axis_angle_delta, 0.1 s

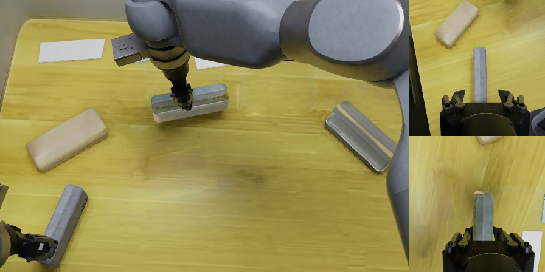R 577 -64 88, 0 -11 -99, 100 -4 1, 38. L 357 251 135, 24 -14 -96, -54 -84 -1, 69. Camera 96 21 1005, 39 -10 -91, -25 -97 0

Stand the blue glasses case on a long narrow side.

right position: -0.1 0.3 -1.0; rotation: -0.11 0.83 -0.55 0.2; gripper: 0.0
left position: -0.5 0.4 -0.1; rotation: -0.86 0.31 0.41 0.3; gripper: 7.0
